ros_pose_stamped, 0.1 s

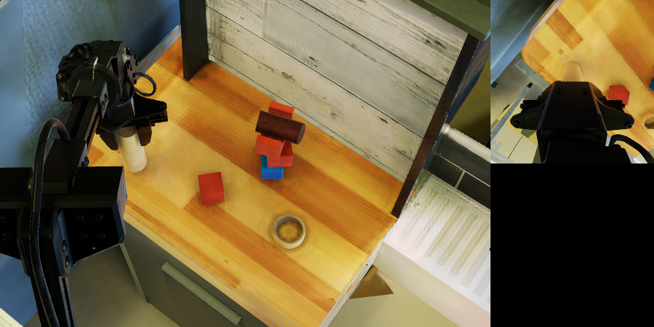R 284 239 92, 1 1 -100, 75 -66 0, 29. Camera 26 -154 895, 35 29 -89, 64 -77 0
pose: {position: {x: 0.2845, y: 0.2391, z: 0.0919}, orientation: {x: -0.911, y: -0.411, z: -0.005, w: 0.005}}
gripper: {position: 0.0285}

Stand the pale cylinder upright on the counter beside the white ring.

pose: {position: {x: 0.2842, y: 0.2353, z: 0.0972}, orientation: {x: -0.912, y: -0.411, z: -0.009, w: 0.005}}
gripper: {position: 0.0220}
